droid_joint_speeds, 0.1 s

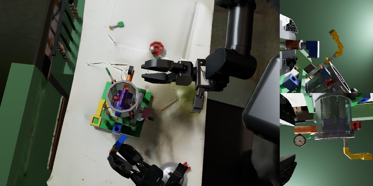R joints 133 -124 -74 -144 -6 79 -67, 387 -148 196, 98 20 -2, 3 -5 100, 62. L joints 127 119 65 -114 10 -9 67, 401 124 162, 91 -41 7, -29 -75 -60, 20. Camera 304 198 1105, 8 -29 -96, -97 -26 0

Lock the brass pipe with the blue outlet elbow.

[0.00, 0.00, 0.00, 0.00, 0.00, 0.00, 0.00, 0.23, 0.22, 0.30, 0.17, 0.05, 0.38, -0.24, 0.37, 0.92]
